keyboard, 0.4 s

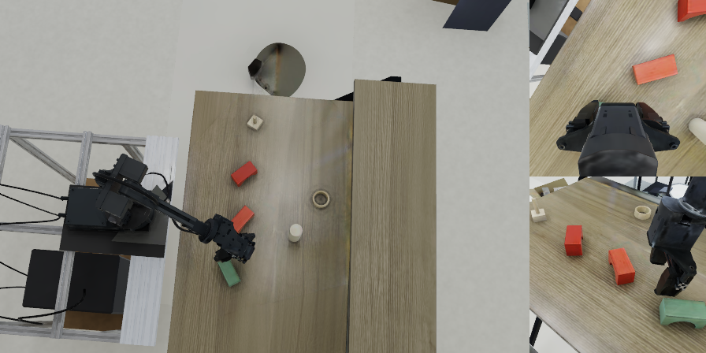R -71 1259 149, -13 99 10, 84 5 54, 48. Camera 1323, 0 97 24, 100 0 0

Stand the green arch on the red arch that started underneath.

> a7 r1 s31 k3 e3 l4
